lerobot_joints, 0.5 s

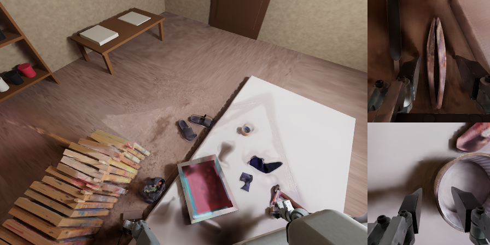R joints -79 19 -23 101 81 -9 26, 170 -384 34, 24 0 -97, 0 -100 0, 37. L joints 52 -54 -14 -33 -78 16 -21, 365 654 -57, 26 39 -89, 83 -55 0, 43. Camera 117 307 1444, 58 -15 -80, -25 -97 0
{"right_j1.pos": -79.1, "right_j2.pos": 19.0, "right_j3.pos": -22.6, "right_j4.pos": 100.9, "right_j5.pos": 81.0, "right_j6.pos": -8.9, "right_j7.pos": 25.8, "right_grip.pos": 36, "left_j1.pos": 51.9, "left_j2.pos": -54.2, "left_j3.pos": -14.2, "left_j4.pos": -32.9, "left_j5.pos": -78.4, "left_j6.pos": 15.6, "left_j7.pos": -20.6, "left_grip.pos": 43}

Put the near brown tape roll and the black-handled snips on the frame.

{"right_j1.pos": -78.9, "right_j2.pos": 19.1, "right_j3.pos": -22.6, "right_j4.pos": 100.9, "right_j5.pos": 81.0, "right_j6.pos": -9.0, "right_j7.pos": 25.8, "right_grip.pos": 0, "left_j1.pos": 51.7, "left_j2.pos": -54.5, "left_j3.pos": -14.0, "left_j4.pos": -32.5, "left_j5.pos": -78.0, "left_j6.pos": 14.8, "left_j7.pos": -20.7, "left_grip.pos": 0}
